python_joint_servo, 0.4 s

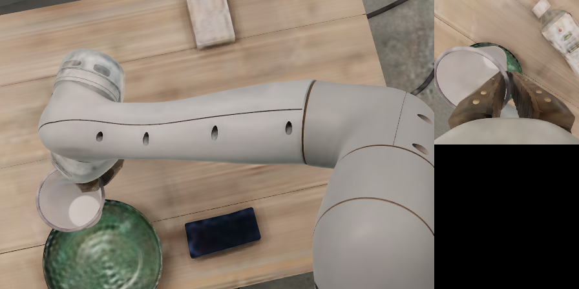R joints 1 39 60 86 -28 66 35, 497 119 190, -7 14 -99, 48 -86 -16, 5. Camera 243 -11 1242, 24 -6 -97, -25 -97 0
arm.servo_j([0.010, 0.681, 1.055, 1.501, -0.483, 1.155, 0.612])
arm.gripper.move(0.005)

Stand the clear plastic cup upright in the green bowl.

arm.servo_j([-0.017, 0.658, 1.090, 1.583, -0.492, 1.111, 0.656])
arm.gripper.move(0.002)
